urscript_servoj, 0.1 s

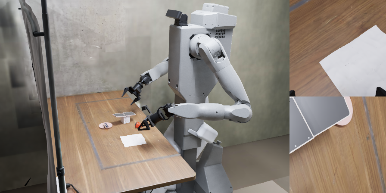R joints 29 -50 11 131 28 -31 21, 406 -221 146, 75 26 -61, 66 -25 71, 89. L joints -24 30 -1 -123 5 36 25, 447 218 131, 69 -41 -59, -59 -80 -12, 69. Camera 956 1705 901, -32 -88 -34, -94 34 0
servoj([0.5019, -0.8786, 0.2001, 2.2872, 0.4809, -0.5397, 0.3656]) # right
rq_move(4) # right
servoj([-0.4221, 0.5215, -0.0200, -2.1463, 0.0803, 0.6333, 0.4403]) # left
rq_move(60) # left

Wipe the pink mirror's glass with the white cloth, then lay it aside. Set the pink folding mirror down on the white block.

servoj([0.4526, -0.9768, 0.2569, 2.3037, 0.5691, -0.5208, 0.4271]) # right
servoj([-0.3812, 0.5931, -0.0516, -2.1366, 0.0754, 0.6605, 0.5054]) # left
rq_move(73) # left
